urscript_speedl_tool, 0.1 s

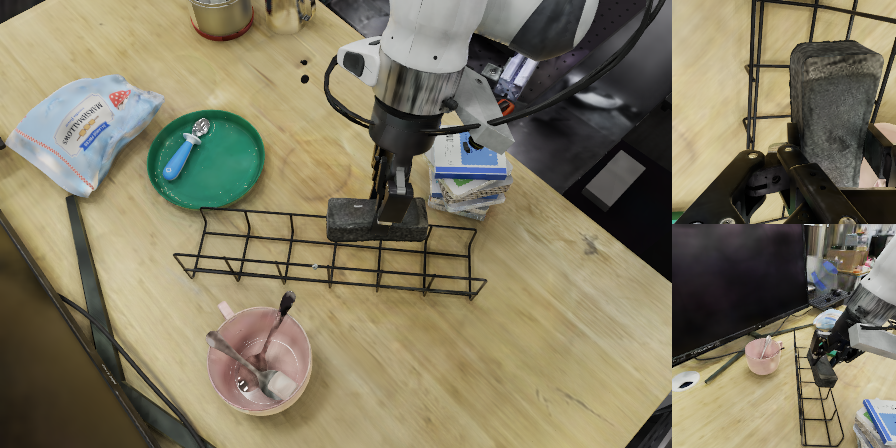R 57 615 328, -15 93 -35, 2 -35 -94, 48. Camera 757, 0 89 45, 100 0 0

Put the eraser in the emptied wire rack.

speedl(in_tool([-0.023, -0.041, 0.064, 0.11, -0.02, 0.18]), a=5)
rq_move(234)
